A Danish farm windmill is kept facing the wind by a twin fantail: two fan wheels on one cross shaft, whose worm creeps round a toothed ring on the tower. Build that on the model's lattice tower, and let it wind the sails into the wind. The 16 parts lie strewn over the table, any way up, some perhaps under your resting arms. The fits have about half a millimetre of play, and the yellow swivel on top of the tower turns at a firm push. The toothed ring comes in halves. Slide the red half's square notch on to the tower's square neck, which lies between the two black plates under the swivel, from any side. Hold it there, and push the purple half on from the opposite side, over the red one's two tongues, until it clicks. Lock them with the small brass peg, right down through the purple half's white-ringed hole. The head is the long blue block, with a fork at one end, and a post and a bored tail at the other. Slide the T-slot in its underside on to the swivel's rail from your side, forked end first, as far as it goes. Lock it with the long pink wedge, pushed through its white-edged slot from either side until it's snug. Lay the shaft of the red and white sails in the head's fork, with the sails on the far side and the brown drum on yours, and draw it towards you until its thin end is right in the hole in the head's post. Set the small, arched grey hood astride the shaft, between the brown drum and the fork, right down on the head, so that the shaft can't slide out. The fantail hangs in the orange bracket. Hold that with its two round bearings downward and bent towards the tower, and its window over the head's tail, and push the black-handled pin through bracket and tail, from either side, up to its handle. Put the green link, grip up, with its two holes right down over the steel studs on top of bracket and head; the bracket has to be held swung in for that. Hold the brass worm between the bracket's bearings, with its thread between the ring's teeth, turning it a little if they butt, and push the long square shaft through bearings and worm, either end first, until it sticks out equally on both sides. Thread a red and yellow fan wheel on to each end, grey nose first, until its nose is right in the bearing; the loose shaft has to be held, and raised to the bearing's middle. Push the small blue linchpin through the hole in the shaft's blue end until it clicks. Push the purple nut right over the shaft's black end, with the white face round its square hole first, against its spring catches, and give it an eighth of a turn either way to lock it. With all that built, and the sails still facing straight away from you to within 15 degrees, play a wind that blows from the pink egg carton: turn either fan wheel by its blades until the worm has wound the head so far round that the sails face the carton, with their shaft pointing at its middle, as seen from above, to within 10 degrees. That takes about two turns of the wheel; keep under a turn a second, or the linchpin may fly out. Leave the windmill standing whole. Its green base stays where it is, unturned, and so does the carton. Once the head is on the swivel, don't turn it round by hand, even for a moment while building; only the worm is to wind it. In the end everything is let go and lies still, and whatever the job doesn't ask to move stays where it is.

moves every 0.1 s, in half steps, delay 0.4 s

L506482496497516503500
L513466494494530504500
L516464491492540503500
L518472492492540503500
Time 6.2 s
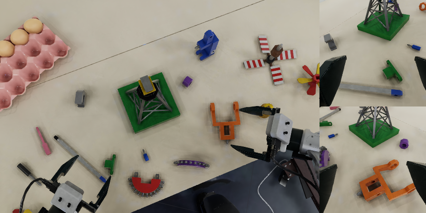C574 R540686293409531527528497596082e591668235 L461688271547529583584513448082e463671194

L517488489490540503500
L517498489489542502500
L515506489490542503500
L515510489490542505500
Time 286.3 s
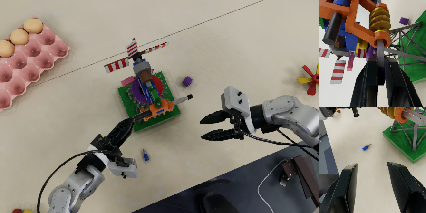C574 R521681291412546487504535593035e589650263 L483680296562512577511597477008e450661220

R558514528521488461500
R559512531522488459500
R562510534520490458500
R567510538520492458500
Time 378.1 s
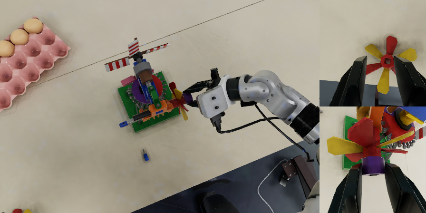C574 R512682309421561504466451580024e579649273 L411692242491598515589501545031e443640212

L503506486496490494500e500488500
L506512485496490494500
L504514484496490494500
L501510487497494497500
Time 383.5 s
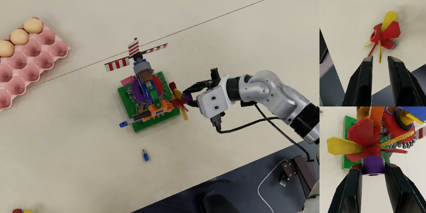C574 R512682309421561504466451580024e579649273 L419692230471573562583552478017e449619200

hold
L495510509502500501500
L492516514
L488518519
L489510517
L492508516
L492506516
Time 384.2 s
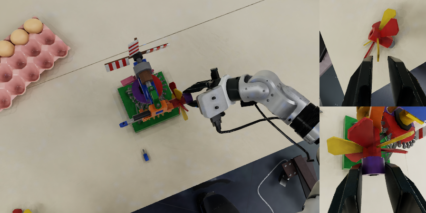C574 R512682309421561504466451580024e579649273 L418693230471573562583551478017e448620199

L492508516
L492506514
L493502512
L496502511
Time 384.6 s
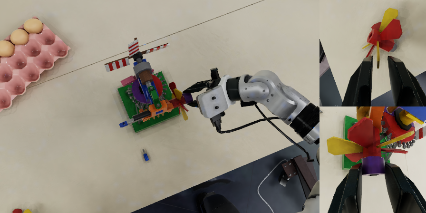C574 R512682309421561504466451580024e579649273 L417696232471573562583552478017e447623199

L496500511
L496500511
L496498511
L498498510
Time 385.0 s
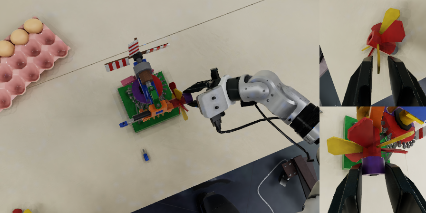C574 R512682309421561504466451580024e579649273 L417698233471573562583552478017e447624199

L499496508502500501483
L499496508502500501483
L499496508
L500498506
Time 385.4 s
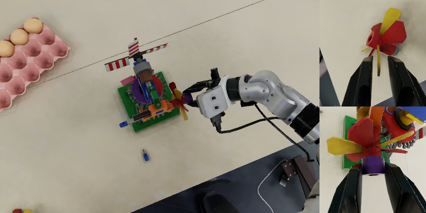C574 R512682309421561504466451580024e579649273 L416698233471573561583552478017e446625199

L500498506
L500498504
L500498504
hold
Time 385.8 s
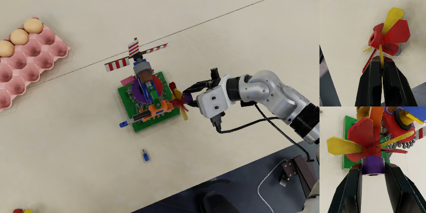C574 R512682309421561504466451580024e579649273 L416698234470573561583552478002e446625199

hold
hold
hold
L500474500
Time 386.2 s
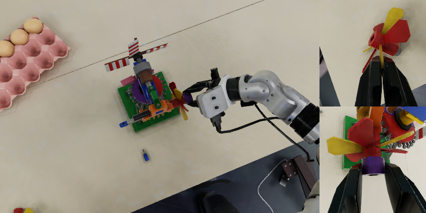C574 R512682309421561504466451580024e579649273 L416698234471573562583552478002e446625199

L500450500
L521448523510496491499
L540462545518490481499
L540478545518490481499
L542490546516486480499
L549498551519484477499
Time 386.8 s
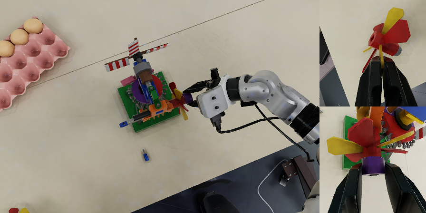C574 R512682309421561504466451580024e579649273 L416691235470572562583553480002e448620200

L541498544516486480499
L545502545517486479499
L551500552517484477499
L547500544514488480499
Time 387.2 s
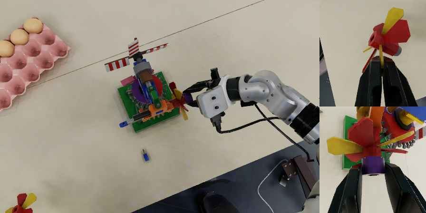C574 R512682309421561504466451580024e579649273 L423688243473568568589545491002e449618200

L549498545514488480499
L554498550517486477499
L547498544515490478499
L548494542515488478499
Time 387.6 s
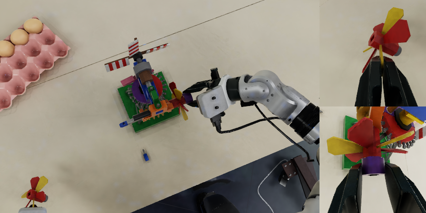C574 R512682310421561504466451580024e579649273 L431688251474564572594533504002e448620200

L554490549518484475499
L550492543515488478499
L548488542515488478499
L555486547518486475499
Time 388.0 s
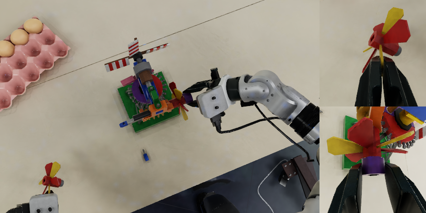C574 R512682310421561504466451580024e579649273 L438688258476561575597521514002e446624200

L549486540514490480499
L547482539515490478499
L554478544516486474499
L567474554522484465499
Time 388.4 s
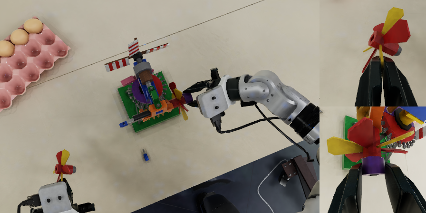C574 R512682310421561504466451580024e579649273 L446688265476558578597506525002e445629202

L562468551521482467499
L538474534517488479499
L534474530517488479499
L532474529517488477499
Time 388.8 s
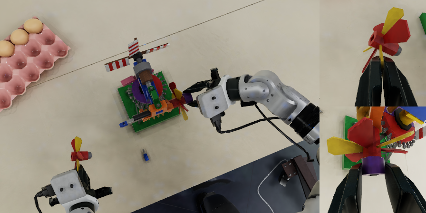C574 R512682310421561504466451580024e579649273 L455686273478555580593488534002e443637205

L532474529517490477499
L519474524518488475499
L512474524520484469499
L517478524517488477499
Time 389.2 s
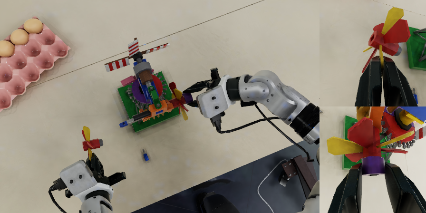C574 R512682310421561504466451580024e579649273 L462684278477553582586472542002e444645210

L519482518511494487499
L520484514508500497499
L520484514509502499499
L522484515509502499499
